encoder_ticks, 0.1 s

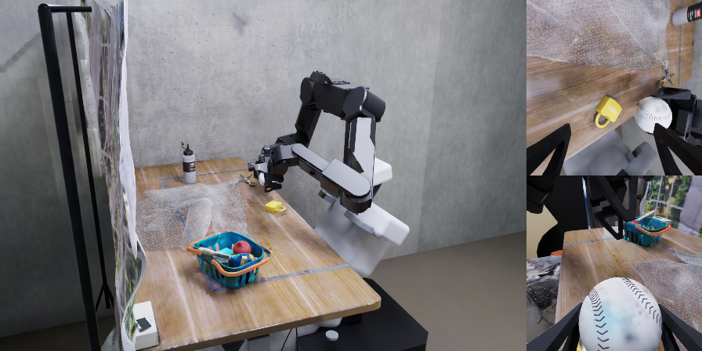R joints -1 31 28 -109 -31 37 15, 301 -34 145, 34 92 -17, 94 -35 -2, 71. L joints 31 -39 -42 122 89 49 -64, 357 100 184, 14 -64 -75, -14 -77 63, 84. Camera 947 1686 824, -32 -88 -34, -94 34 0
2037,2397,2363,812,1694,2464,2217,71,2405,1601,1570,3433,3055,2603,1320,84

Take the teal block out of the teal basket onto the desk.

2050,2438,2341,782,1663,2455,2245,30,2452,1582,1560,3376,3029,2626,1274,84
